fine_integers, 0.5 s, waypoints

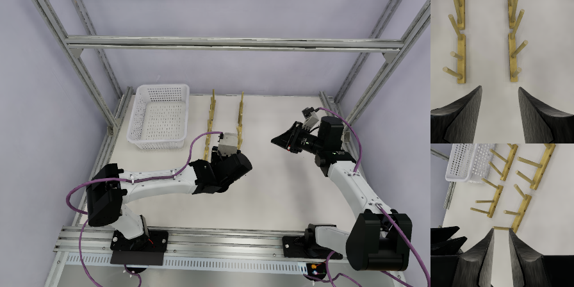R 321 -175 217, 65 67 -36, 32 -67 -67, 16. L 247 4 176, 85 -12 -51, -13 -99 1, 44. Camera -181 15 928, 56 3 -83, 4 -100 -1
32129,-17497,21738,-20776,20,-9964,1597,24719,356,17605,26645,-1704,15127,4434

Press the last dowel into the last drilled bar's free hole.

32124,-17496,21744,-20778,20,-9963,1517,27623,16745,19399,26700,-2639,14765,4444
